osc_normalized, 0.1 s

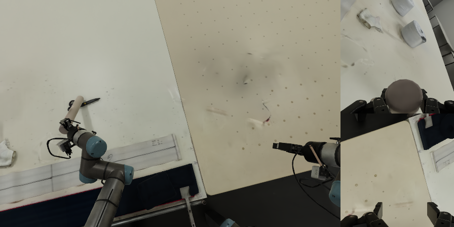R 447 -493 372, 30 30 -91, 29 88 38, 75. L 734 443 223, 53 66 -54, 68 5 73, 51. Camera 424 -1 1175, 29 -8 -95, -18 -98 3

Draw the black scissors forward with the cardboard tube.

[0.000, 0.000, 0.000, 0.000, 0.000, 0.000, -0.69, -0.120, -0.009, 0.002, 0.000, 0.000, 0.000, 0.76]
